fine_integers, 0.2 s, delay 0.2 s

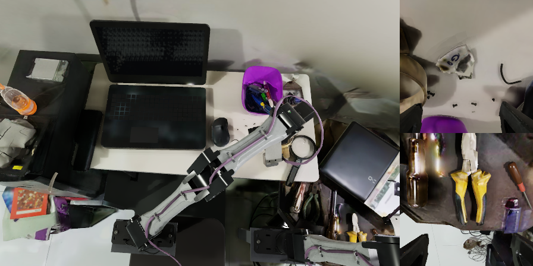R 13 -539 147, 0 2 -100, 0 -100 -2, 71. L 331 -150 192, 14 4 -99, -24 97 1, 65. Camera 56 58 1003, 33 1 -94, 6 -100 1
1268,-53919,14720,-31214,36,-77,7149,33146,-15002,19167,-3636,29756,399,6531

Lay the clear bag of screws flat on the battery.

1270,-53986,15098,-31287,81,-81,7192,32975,-15029,19164,-5208,29649,165,6652
